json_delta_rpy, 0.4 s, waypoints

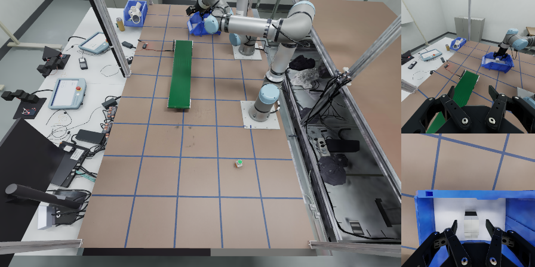R 382 -711 96, 1 -1 -100, -97 -23 -1, 75. L 485 -126 431, 34 -64 -68, -88 -47 0, 89. Camera 459 1145 1037, -3 -50 -86, -100 -1 4

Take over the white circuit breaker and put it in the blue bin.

{"right": {"position": {"x": 0.3, "y": 1.1, "z": 90.2}, "rotation": {"roll": 0.1, "pitch": 0.1, "yaw": 0.0}, "grip": 1.00}, "left": {"position": {"x": -0.2, "y": 0.8, "z": 0.3}, "rotation": {"roll": -0.4, "pitch": 0.1, "yaw": 0.0}}}
